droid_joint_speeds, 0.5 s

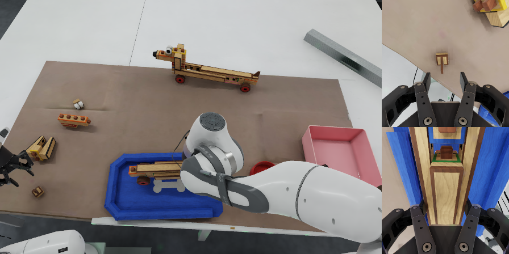R joints 16 -2 32 -132 17 137 123, 329 22 103, -3 19 -98, -100 -9 1, 64. L joints 16 -23 19 -148 5 109 -14, 253 610 103, -20 -21 -96, 74 -68 -1, 55. Camera 0 -1 975, 51 1 -86, 6 -100 2

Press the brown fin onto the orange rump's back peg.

[0.00, 0.00, 0.00, 0.00, 0.00, 0.00, 0.00, 0.72, 0.04, 0.00, -0.01, -0.08, 0.00, 0.11, 0.04, 0.36]
